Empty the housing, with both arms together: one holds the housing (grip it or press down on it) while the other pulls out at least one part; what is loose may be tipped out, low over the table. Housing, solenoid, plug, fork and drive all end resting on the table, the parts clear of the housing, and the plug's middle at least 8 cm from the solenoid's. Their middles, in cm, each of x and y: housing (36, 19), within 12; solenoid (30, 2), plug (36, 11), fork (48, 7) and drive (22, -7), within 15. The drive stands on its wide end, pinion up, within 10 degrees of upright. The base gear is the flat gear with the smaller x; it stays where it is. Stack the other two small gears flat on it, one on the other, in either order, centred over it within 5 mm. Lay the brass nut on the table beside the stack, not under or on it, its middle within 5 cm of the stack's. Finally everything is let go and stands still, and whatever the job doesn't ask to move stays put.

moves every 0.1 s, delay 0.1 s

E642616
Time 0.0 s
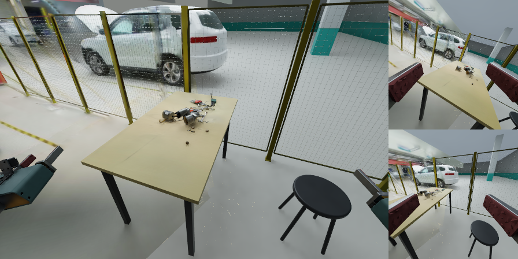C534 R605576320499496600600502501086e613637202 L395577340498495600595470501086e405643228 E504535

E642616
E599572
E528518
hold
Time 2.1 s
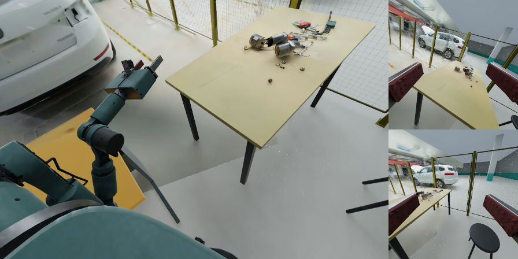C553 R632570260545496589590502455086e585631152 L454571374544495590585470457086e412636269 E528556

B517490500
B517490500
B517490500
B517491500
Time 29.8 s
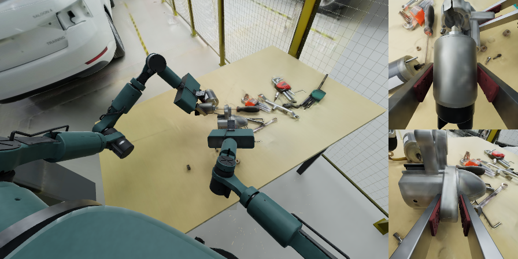C553 R519645355518557581598491485019e543596234 L493636374556582489483499401049e408605331 E529556

L498497500
Re505500503 L498497500
Re505500503 L498496501
L498497501
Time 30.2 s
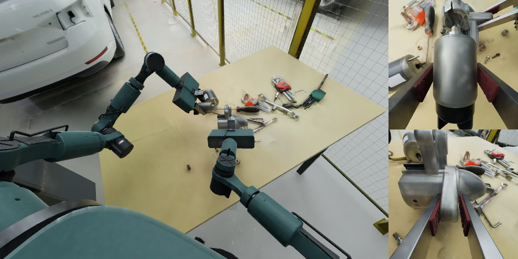C553 R519645355518557581598491485019e544596235 L491635375556582489483499401049e407604331 E529556

L500499500
hold
hold
hold
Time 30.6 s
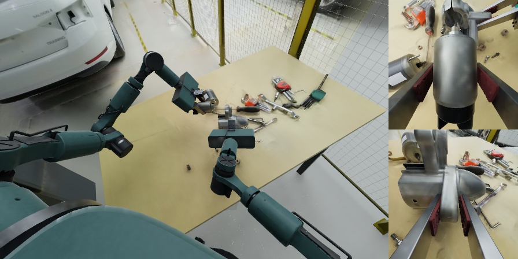C553 R519645355518557580598490485019e544596235 L491634375556582489483499401049e407604331 E529556

hold
hold
hold
L495504502500496501490e498505496
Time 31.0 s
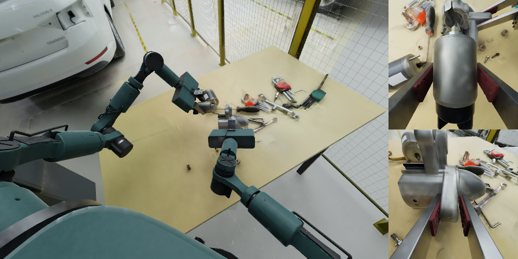C553 R519645355518557580598490485019e544596235 L491634375556582489483499401049e407605331 E529556

L482515505499487503490e493516485
L465527508499476506490e488528472
L450532510499467507490e484534462
L441531509499465507490e483532459
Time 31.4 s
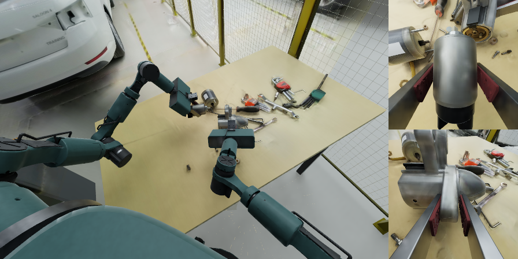C553 R519645355518557580598491485019e544596235 L481641378552585503510497401049e403612323 E529556

L444525506500469506490e485525463
L462515502500480503490e489516475
L485506500500493501490e496505490
L497501499
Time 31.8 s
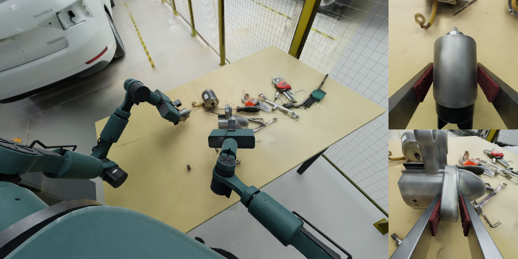C553 R520645355518557580598491484019e544596235 L462649381541589521547500412049e398621310 E529556

hold
hold
hold
L500506500
L500512500
